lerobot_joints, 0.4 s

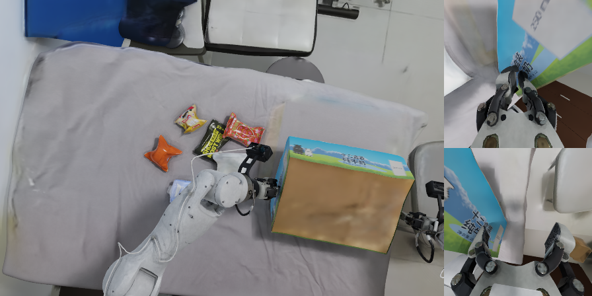R joints -18 -25 16 -72 -1 5 66, 479 -439 116, 21 14 -97, 2 -99 -14, 118. L joints 43 -78 -50 -71 13 22 -68, 475 -27 131, 8 -68 -73, -6 -74 68, 0. Camera 509 142 1334, 4 0 -100, 19 -98 0
{"right_j1.pos": -18.4, "right_j2.pos": -25.2, "right_j3.pos": 16.1, "right_j4.pos": -72.2, "right_j5.pos": -1.0, "right_j6.pos": 5.1, "right_j7.pos": 66.3, "right_grip.pos": 98, "left_j1.pos": 42.5, "left_j2.pos": -78.4, "left_j3.pos": -50.4, "left_j4.pos": -71.3, "left_j5.pos": 12.6, "left_j6.pos": 22.5, "left_j7.pos": -67.8, "left_grip.pos": 0}

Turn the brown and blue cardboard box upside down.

{"right_j1.pos": -18.7, "right_j2.pos": -34.7, "right_j3.pos": 15.4, "right_j4.pos": -58.6, "right_j5.pos": -1.8, "right_j6.pos": -0.7, "right_j7.pos": 63.9, "right_grip.pos": 100, "left_j1.pos": 37.4, "left_j2.pos": -84.1, "left_j3.pos": -49.9, "left_j4.pos": -54.6, "left_j5.pos": 12.5, "left_j6.pos": 12.9, "left_j7.pos": -65.6, "left_grip.pos": 0}
